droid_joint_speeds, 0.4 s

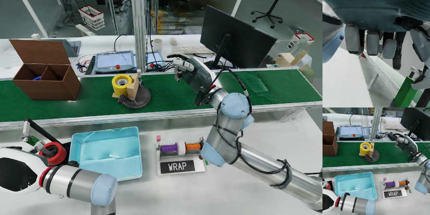R joints 45 -56 103 -207 -64 -5, 666 -40 393, 9 89 44, 83 18 -54, 96, tips 39 54 200, 46 166 207, 32 113 125, 3 132 142, -23 143 118. L joints -4 -119 -107 181 67 -69, 339 468 258, 78 38 -50, -42 91 4, 39, tips -20 90 196, -24 143 201, -19 114 125, -3 124 104, 16 127 84. Camera 154 25 818, 56 -4 -83, 1 -100 6

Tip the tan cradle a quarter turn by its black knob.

[0.00, 0.00, 0.00, 0.00, 0.00, 0.00, 0.00, 0.000, 0.000, 0.000, 0.000, 0.000, 0.000, 0.000, 0.000, 0.000, 0.000, 0.000, 0.000, 0.000, 0.000, 0.000, 0.00, 0.00, 0.00, -0.01, 0.00, 0.00, 0.51, 0.000, 0.000, 0.000, 0.000, 0.000, 0.000, 0.000, 0.000, 0.000, 0.000, 0.000, 0.000, 0.000, 0.000, 0.000]
